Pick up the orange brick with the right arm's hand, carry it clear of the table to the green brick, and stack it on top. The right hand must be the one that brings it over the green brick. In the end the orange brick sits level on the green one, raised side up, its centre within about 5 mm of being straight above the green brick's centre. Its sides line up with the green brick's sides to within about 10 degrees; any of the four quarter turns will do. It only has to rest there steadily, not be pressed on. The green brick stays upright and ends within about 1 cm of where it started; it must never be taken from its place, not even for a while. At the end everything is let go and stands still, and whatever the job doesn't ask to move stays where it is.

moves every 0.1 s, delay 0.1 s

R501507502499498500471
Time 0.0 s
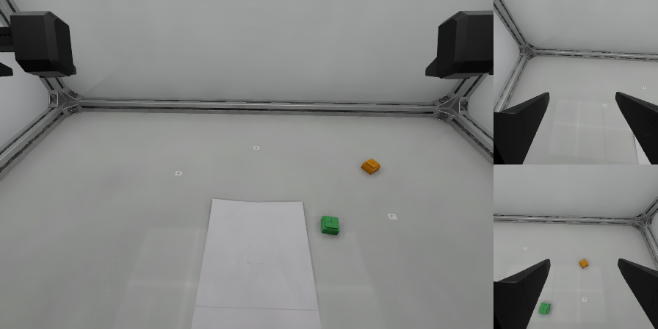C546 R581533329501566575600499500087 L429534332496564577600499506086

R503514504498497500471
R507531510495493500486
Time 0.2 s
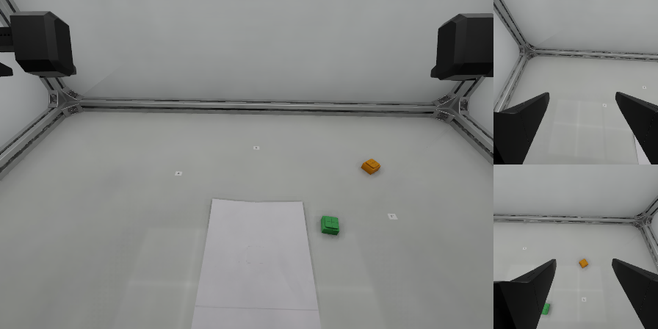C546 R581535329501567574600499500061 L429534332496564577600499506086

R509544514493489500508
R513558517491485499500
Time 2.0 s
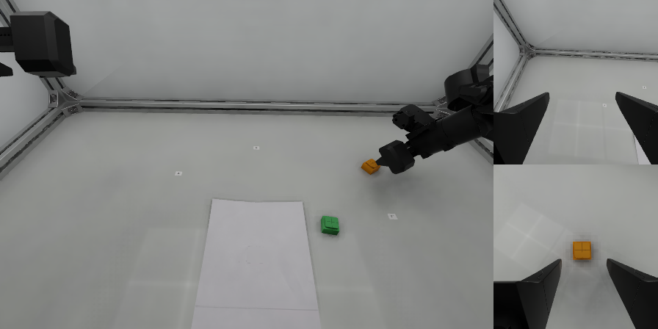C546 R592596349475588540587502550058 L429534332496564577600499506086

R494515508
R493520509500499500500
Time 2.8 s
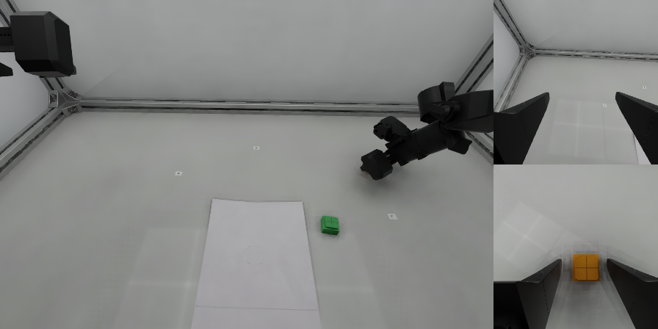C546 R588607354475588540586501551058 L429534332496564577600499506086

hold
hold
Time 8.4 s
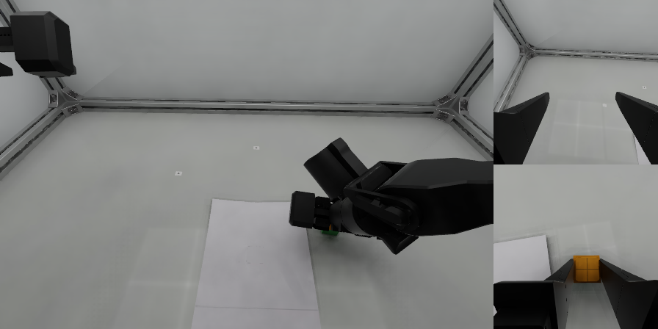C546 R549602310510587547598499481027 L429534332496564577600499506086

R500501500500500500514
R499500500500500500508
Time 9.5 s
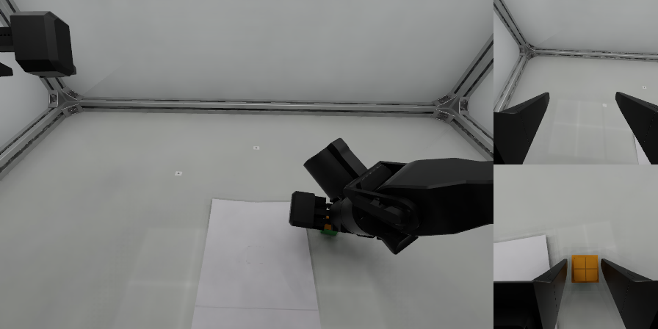C546 R549602310510587547598499481049 L429534332496564577600499506086

R500491496
R501479489
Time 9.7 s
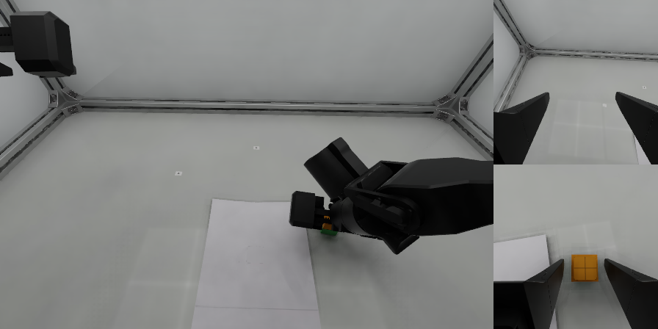C546 R549601309510588547598499481051 L429534332496564577600499506086

R504471483
R509468477
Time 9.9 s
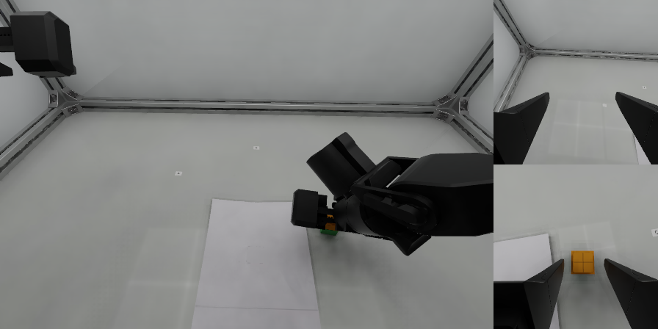C546 R549596307510587547598499481051 L429534332496564577600499506086

R514470473
R515476475
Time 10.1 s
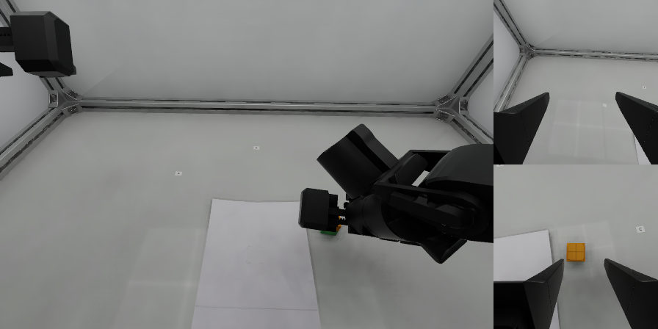C546 R551590302510587548598499481051 L429534332496564577600499506086

R514483478
R509489485
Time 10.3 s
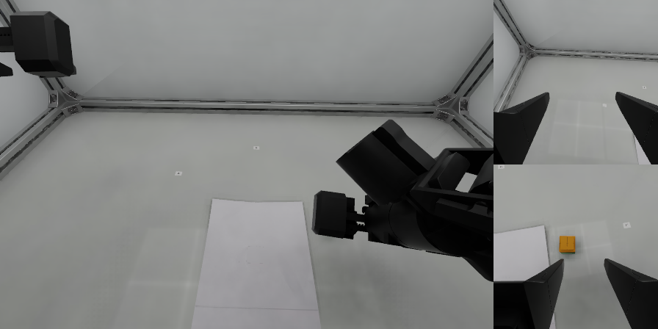C546 R554585297510587548598499481051 L429534332496564577600499506086

R506494490
R503498496
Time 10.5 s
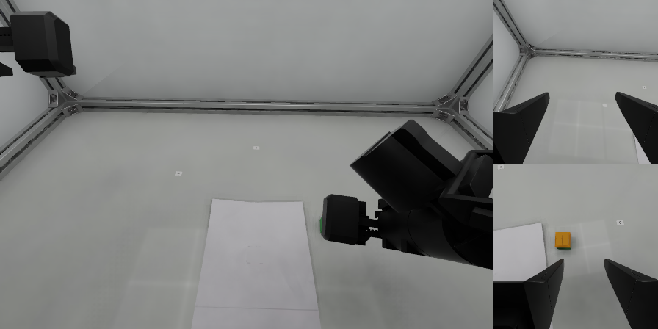C546 R556583294510587548598499481051 L429534332496564577600499506086

hold
hold
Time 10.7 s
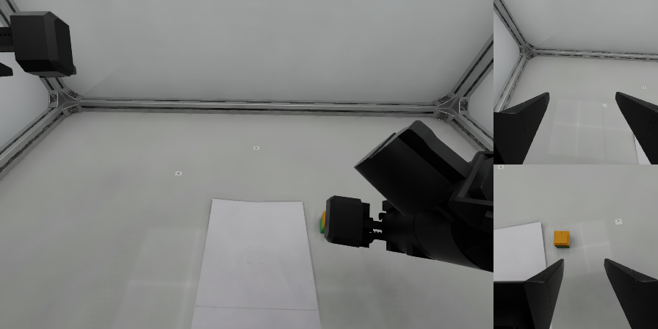C546 R556583294510587548598499481051 L429534332496564577600499506086

hold
hold
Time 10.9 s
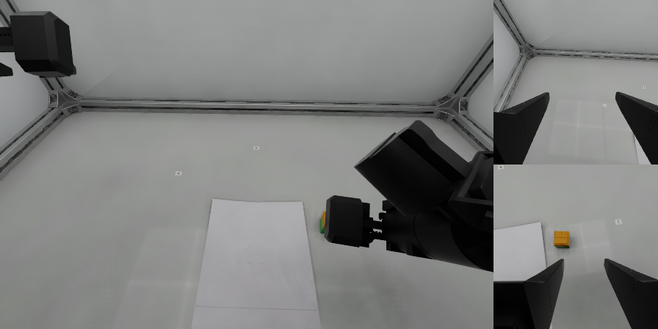C546 R556583294510587548598499481051 L429534332496564577600499506086

hold
hold
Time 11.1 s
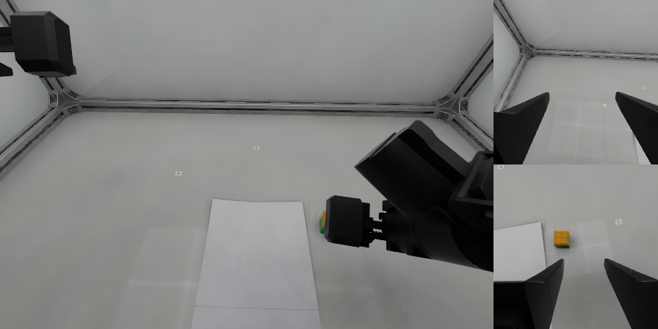C546 R556583294510587548598499481051 L429534332496564577600499506086

hold
hold
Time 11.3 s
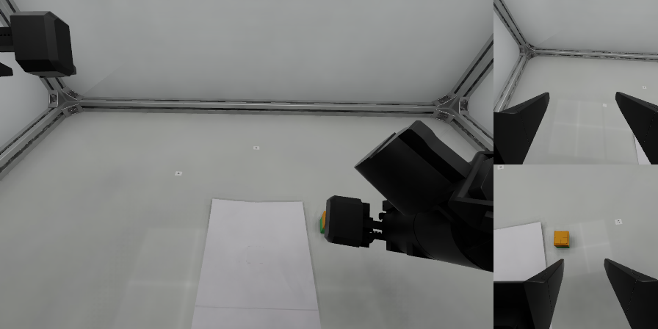C546 R556583294510587548598499481051 L429534332496564577600499506086

hold
hold
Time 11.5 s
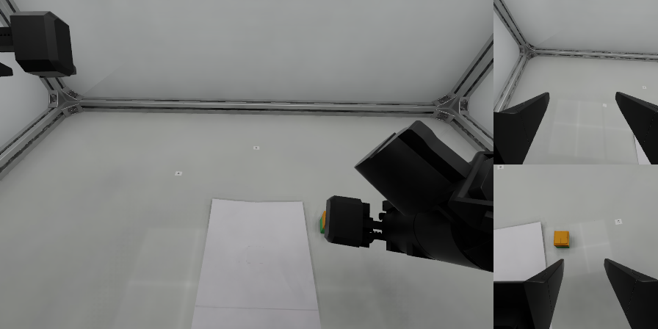C546 R556583294510587548598499481051 L429534332496564577600499506086

hold
hold
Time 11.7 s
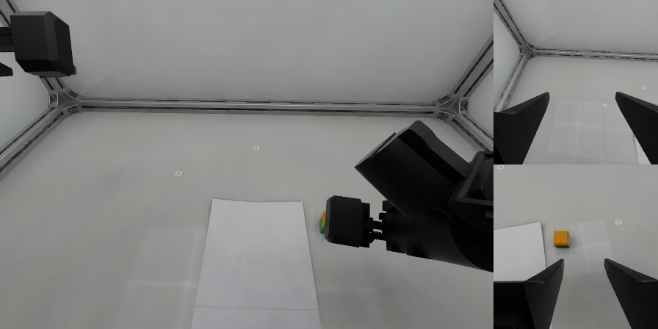C546 R556583294510587548598499481051 L429534332496564577600499506086

hold
hold
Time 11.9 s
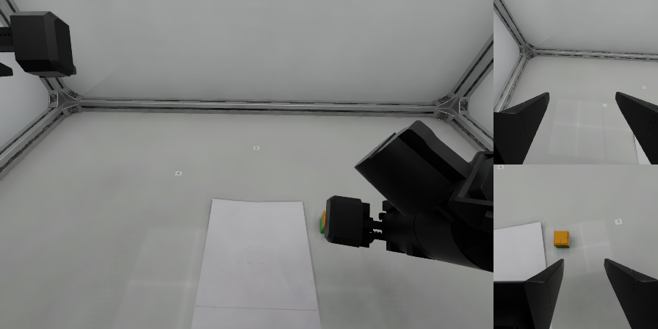C546 R556583294510587548598499481051 L429534332496564577600499506086

done
